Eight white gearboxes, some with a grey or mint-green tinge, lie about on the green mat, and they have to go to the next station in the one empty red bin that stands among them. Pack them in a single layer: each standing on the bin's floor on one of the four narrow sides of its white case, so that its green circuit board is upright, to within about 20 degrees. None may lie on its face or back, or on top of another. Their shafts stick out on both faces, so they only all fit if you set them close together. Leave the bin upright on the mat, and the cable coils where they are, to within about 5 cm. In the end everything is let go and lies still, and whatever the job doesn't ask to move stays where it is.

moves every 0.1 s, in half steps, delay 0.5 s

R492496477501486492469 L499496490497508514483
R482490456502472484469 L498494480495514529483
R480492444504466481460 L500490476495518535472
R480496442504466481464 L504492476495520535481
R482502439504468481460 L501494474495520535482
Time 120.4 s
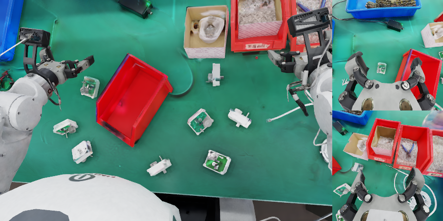C571 R541664331482557580598503520121e559639202 L394660334516560579598500480120e348643217

R480500440504468483473 L501496474493520535491
R480502440506468483486 L501496474493522533493
R480502442508466483500 L502494476493522533500
R480504440509466485500 L499496474491520533500e471464535
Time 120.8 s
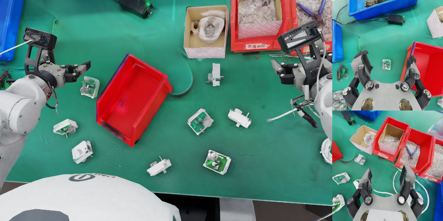C571 R537662322472557577592492539076e561635195 L393660330511565575594517471093e344640220

R482502439509468485500 L502496476491522533500e472462537
R480502440511468487500 L500496476491524533500
R478500442511468487500e502460460 L500496476491524531500
R480502442511468487500e508450461 L499496474489524529500
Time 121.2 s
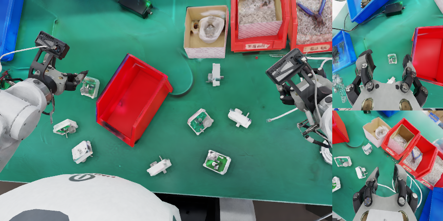C571 R532662311461558572577478559041e561630186 L393659325505571570582537456079e338635225

R480504438511466487500 L499498474489524529500e469440549
R480506440513468489500 L500498476489524529500e455396571
R480504442515468488500e507442469 L494494479489524531500
R478506440515468490500e524420476 L494492479489524531500
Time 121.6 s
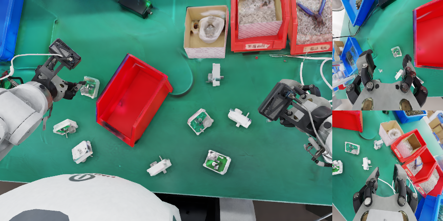C571 R527662299450557566558465574041e558627178 L392659319498576565563551442078e334628232

R476514436513466489500 L494492479489526529500
R476520438513468491500 L492492481489526529500
R476520442515468492500e507456489 L496494480489526527500
R478530444517468492500e508468495 L496492480487526527500
